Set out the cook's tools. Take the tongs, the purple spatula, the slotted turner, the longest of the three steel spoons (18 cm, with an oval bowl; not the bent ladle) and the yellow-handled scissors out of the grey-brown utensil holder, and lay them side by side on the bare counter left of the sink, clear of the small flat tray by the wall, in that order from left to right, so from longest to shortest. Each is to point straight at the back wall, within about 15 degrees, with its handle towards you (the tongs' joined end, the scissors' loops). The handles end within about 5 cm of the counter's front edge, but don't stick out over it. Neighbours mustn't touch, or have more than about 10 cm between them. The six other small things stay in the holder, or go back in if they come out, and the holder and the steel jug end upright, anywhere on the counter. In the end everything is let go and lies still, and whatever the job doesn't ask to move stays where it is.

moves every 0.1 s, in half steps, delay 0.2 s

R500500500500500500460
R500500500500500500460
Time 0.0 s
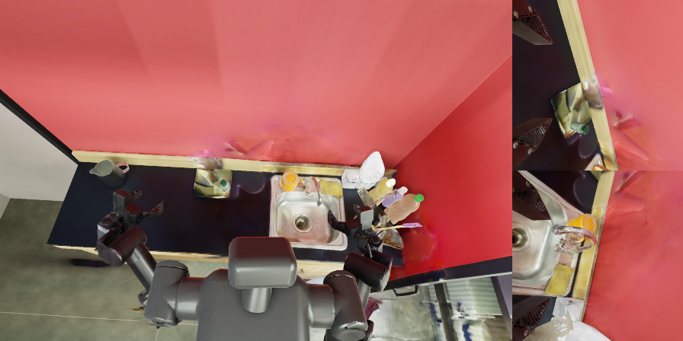C563 R591767345482558580597498523103e575757225 L397768355533558575591501459103e430763252

R500500500500500500460
R500500500500500500460
R500500500500500500465
R500500500500500500475
R500500500500500500488
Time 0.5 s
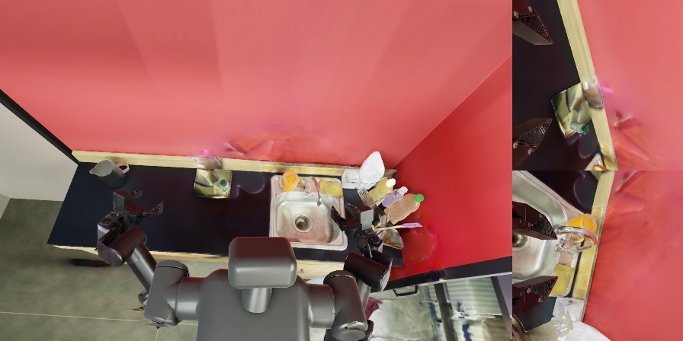C563 R591767345482558580597498523049e575757225 L397768355533558575591501459103e430763252

hold
hold
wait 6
R508508494498498497500e505496494
R530530477491492492500e522484476
R561558454484486485500e542468453
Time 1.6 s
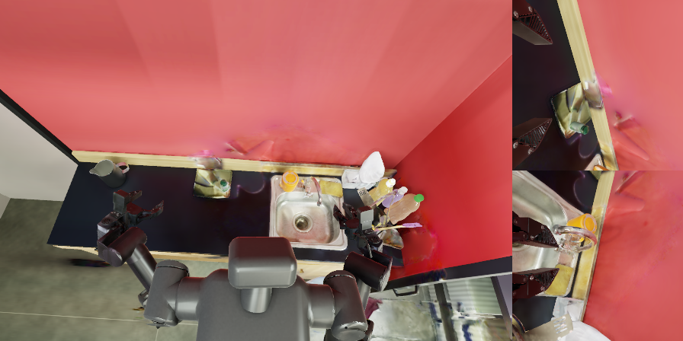C563 R591768345482558579597498524031e576756223 L397768355533558575591501459103e430763252

R587576429479482478500e556452438
R601580408476478478500e561438431
R604570396472476479500e565430436
R600552400473478481500e560432450
R578532418481482484500e547442462
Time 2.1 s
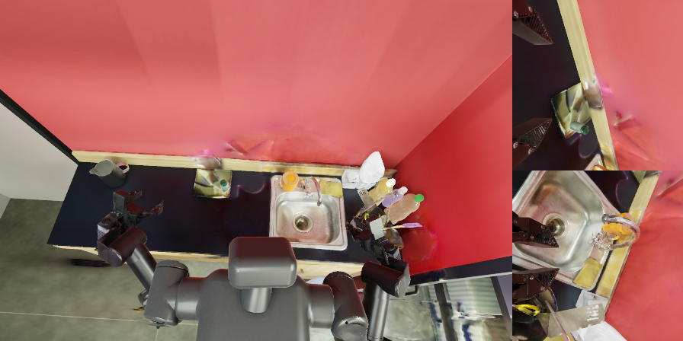C563 R608782331479571567590488541031e587748213 L397768355533558575591501459103e430763252

R552520446487490490500e529460475
R522510473492496496500e513482490
R504502492
hold
hold
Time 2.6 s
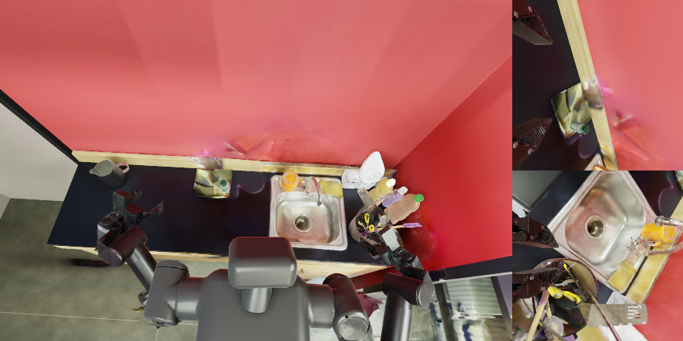C563 R621788317479581555584486552031e596737206 L397768355533558575591501459103e430763252

hold
R510502497500484500500
R518504494500468500500
R530506493499466498500
R528508491500466500500
R519514498500472500500
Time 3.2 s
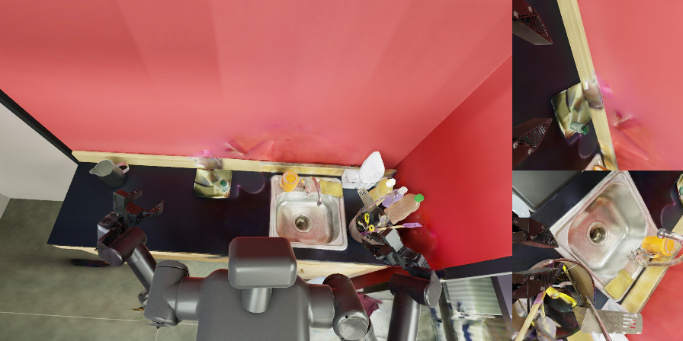C563 R623788316471581551575486565031e600735208 L397768355533558575591501459103e430763252

R514520505500478500500
R497522512500488500500
R492524513
R485524514
R486522515
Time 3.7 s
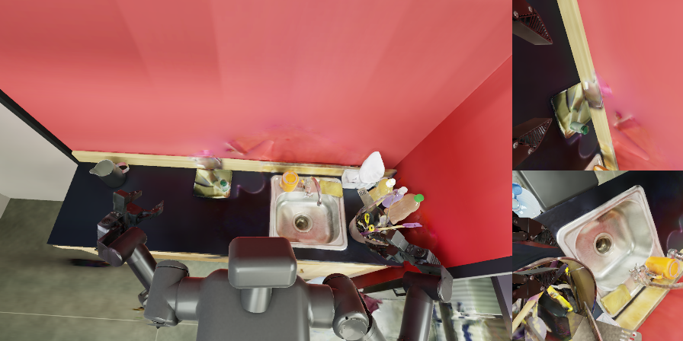C563 R626792316462581544561486578031e608733213 L397768355533558575591501459103e430763252

R486522515
R488522514
R485522514
R486522515
R492514509501498502470
